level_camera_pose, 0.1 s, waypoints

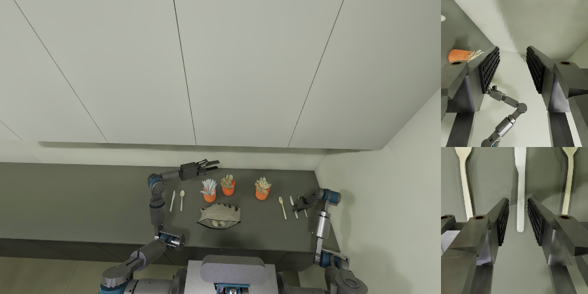R 506 1245 544, -1 98 17, 100 0 5, 24. L -35 873 655, 83 31 47, 21 -95 24, 34. Camera 1283, -1 74 67, 100 1 0
R626811386499598517600500505024 L491718414583531547521405524034

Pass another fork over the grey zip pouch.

R626805386499598517600500506026 L491718414583531547522406524036
